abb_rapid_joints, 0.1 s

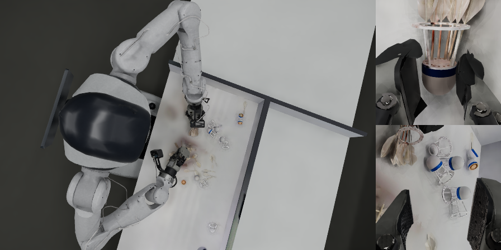R joints -84 -37 47 -117 -128 -18 -22, 267 -15 127, 21 92 -33, 54 17 82, 42. L joints 19 -29 25 -112 44 -4 -13, 287 141 27, 20 -57 -80, -96 -28 -5, 24. Camera 298 -16 1462, -3 9 -100, 96 27 0
T_ROB_R: MoveAbsJ [-83.6,-37.0,47.4,-116.9,-127.7,-17.8,-21.6], vmax, fine, tool0;
T_ROB_R: g_MoveTo 42.4;
T_ROB_L: MoveAbsJ [18.7,-28.9,25.2,-111.9,44.4,-4.0,-13.5], vmax, fine, tool0;
T_ROB_L: g_MoveTo 24.2;

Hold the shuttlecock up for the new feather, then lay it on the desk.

T_ROB_R: g_MoveTo 43.2;
T_ROB_L: MoveAbsJ [19.4,-29.7,25.4,-111.0,44.7,-3.9,-12.8], vmax, fine, tool0;
T_ROB_L: g_MoveTo 19.5;
